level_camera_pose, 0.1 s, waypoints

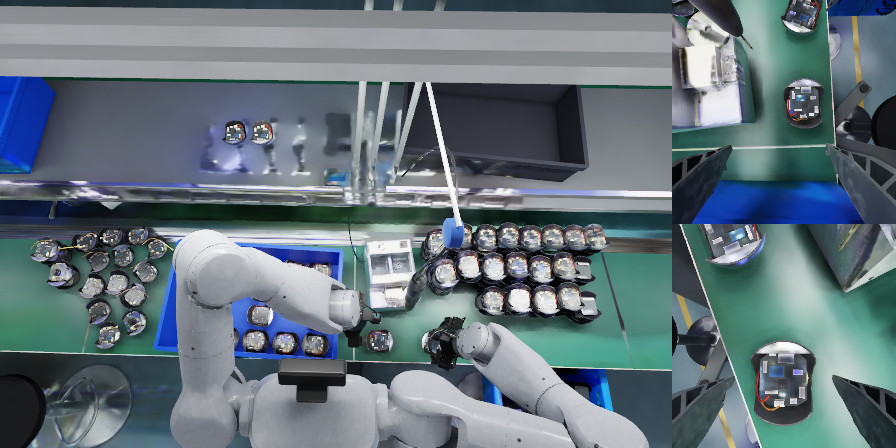R 277 1189 75, -25 96 10, 38 0 92, 79. L 57 1106 122, 29 96 0, -4 1 -100, 80. Camera 1254, -1 94 35, 100 1 0
R569797269475596510538500592079 L514777280529596500496501400080

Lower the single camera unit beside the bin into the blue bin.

R569797269475596511538500592080 L516781277524597499495500400080
